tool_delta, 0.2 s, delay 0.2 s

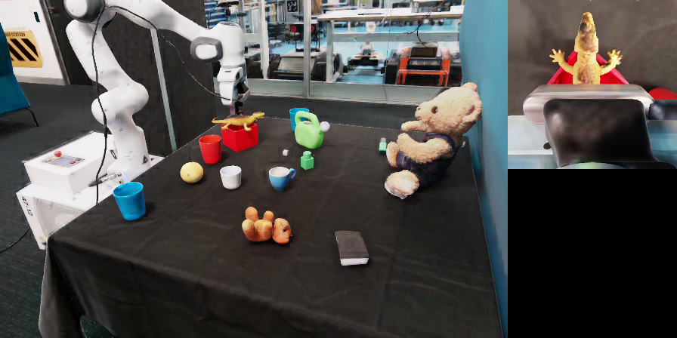R -86 387 1234, 0 100 -1, -26 -1 -97, 77. Camera 542, -3 46 89, 100 7 0

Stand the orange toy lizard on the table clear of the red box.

R496492536500500500499
